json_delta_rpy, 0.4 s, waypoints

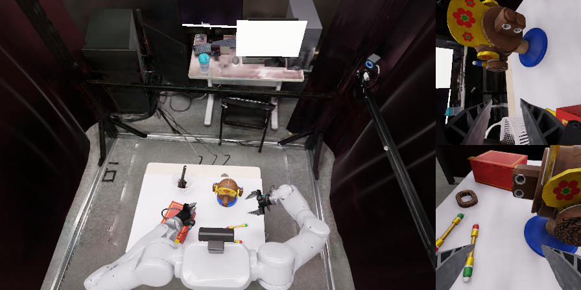R 363 -161 149, -8 82 -57, 99 10 0, 78. L 334 140 209, 75 -47 -46, -49 8 -87, 32. Camera -105 -16 1518, 54 3 -84, 4 -100 -1

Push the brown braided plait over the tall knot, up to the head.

{"right": {"position": {"x": -114.6, "y": 106.9, "z": -51.1}, "rotation": {"roll": -0.8, "pitch": -0.2, "yaw": 21.8}, "grip": 1.00}, "left": {"position": {"x": -0.1, "y": 0.0, "z": -0.1}, "rotation": {"roll": 0.0, "pitch": 0.1, "yaw": 0.0}}}
